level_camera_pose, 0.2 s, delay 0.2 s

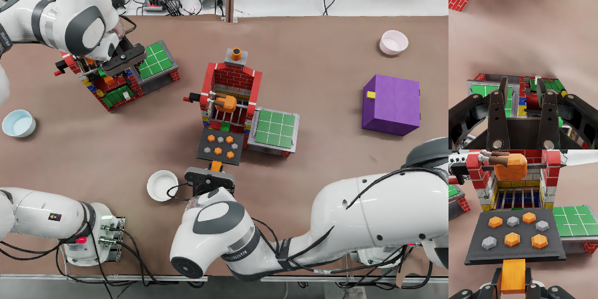R -25 800 210, 15 65 74, 98 -1 -19, 29. L -302 742 514, 0 100 0, -83 0 -55, 41. Camera 1063, 0 95 32, 100 0 0
R494700302515565574598499481029 L424685379500600500417500445041

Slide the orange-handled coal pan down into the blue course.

R492714298516563576598500479000 L425685379500600500417500445041
